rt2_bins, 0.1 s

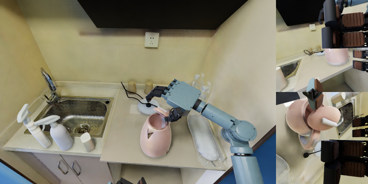R 451 -102 276, 20 15 -97, -86 -45 -24, 92, tips -78 -58 119, -100 -163 117, -76 -175 113, -14 -81 61, 6 -92 53. L 225 60 111, 97 15 -17, 17 -98 8, 93, tips -76 62 115, -96 168 113, -72 181 110, -12 82 60, 8 92 53. Base. Camera 57 1 686, 78 0 -63, 0 -100 0

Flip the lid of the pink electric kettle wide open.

0 128 128 131 127 128 127 92 128 128 128 128 128 128 128 128 128 128 128 128 128 128 128 128 128 128 128 128 128 88 128 128 128 128 128 128 128 128 128 128 128 128 128 128 128 128 128 128
